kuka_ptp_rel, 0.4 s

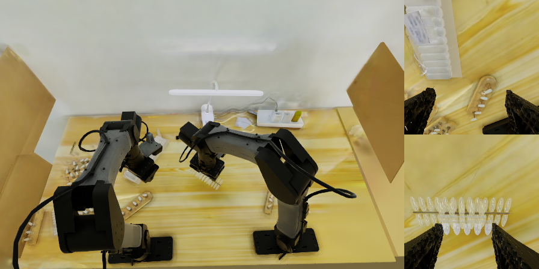R joints 45 108 74 -56 -1 80, 237 6 41, -2 0 -100, -59 -81 1, 59. L joints 0 83 59 -67 0 36, 230 232 93, -2 0 -100, -60 -80 1, 82. Camera -104 35 828, 54 -2 -84, -5 -100 -1

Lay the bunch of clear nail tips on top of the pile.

R: PTP_REL {A1 -0.06, A2 0.91, A3 -0.96, A4 1.74, A5 -0.11, A6 0.20}
R: GRIP(46.7)
L: GRIP(81.7)
